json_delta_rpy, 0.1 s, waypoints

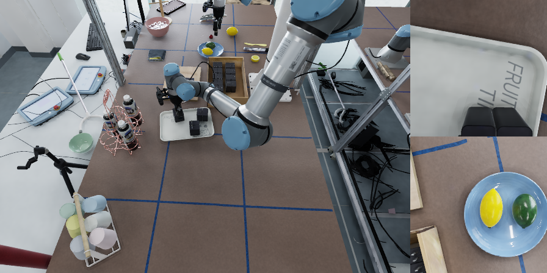R 345 -319 202, 1 1 -100, -26 -97 -1, 87. L 561 289 49, 0 0 -100, 34 -94 0, 65. Camera 373 1117 1008, 2 -57 -82, -100 -4 0

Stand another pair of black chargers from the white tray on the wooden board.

{"right": {"position": {"x": -0.3, "y": 0.3, "z": 0.0}, "rotation": {"roll": -0.1, "pitch": 0.0, "yaw": 0.2}, "grip": 1.00}, "left": {"position": {"x": -2.5, "y": -20.2, "z": 58.8}, "rotation": {"roll": 0.4, "pitch": -0.2, "yaw": 0.1}, "grip": 0.28}}
